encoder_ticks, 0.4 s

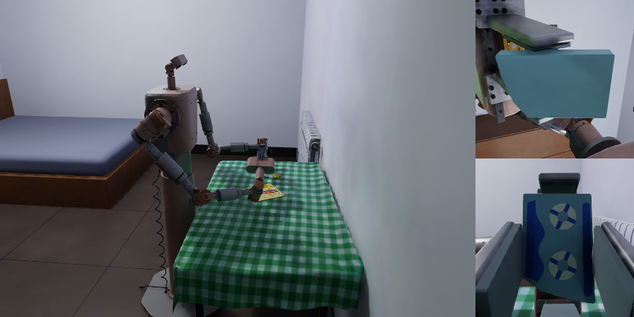R joints 132 -91 -136 -51 139 58 -106, 455 110 208, 1 97 24, 100 0 -1, 30. L joints -101 -89 90 -82 -109 89 -3, 457 145 202, 0 -95 32, 0 32 95, 70. Camera 513 -1776 863, -10 93 -34, 99 10 0
3547,1014,502,1467,3627,2709,841,30,896,1031,3069,1114,805,3060,2014,70

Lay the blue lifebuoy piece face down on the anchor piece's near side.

3553,997,500,1492,3628,2712,831,25,896,1040,3082,1120,787,3052,2024,63
